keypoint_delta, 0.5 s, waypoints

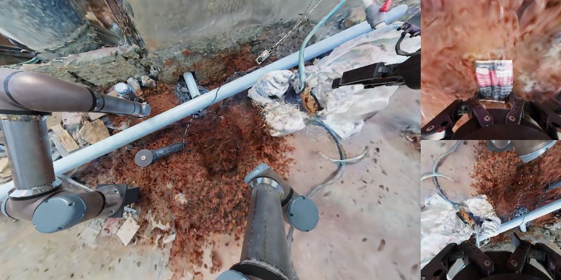R 386 273 238, -2 89 46, -100 -2 1, 88. L -589 925 541, -12 99 11, -96 -9 -25, 77. Camera 1029, 0 96 27, 100 0 0

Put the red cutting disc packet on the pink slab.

L518349507508490484408493506
